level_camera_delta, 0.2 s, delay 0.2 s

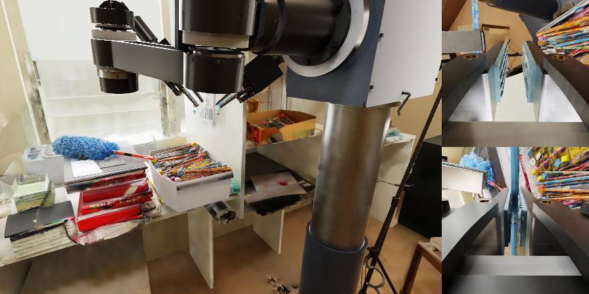R 0 130 809, -79 61 -3, 61 79 2, 5. L -76 122 821, 62 77 -15, -78 63 1, 13. Camera 517, 0 33 95, 100 0 0

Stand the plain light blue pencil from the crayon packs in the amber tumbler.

R561479515505501480496 L500500500500500500499
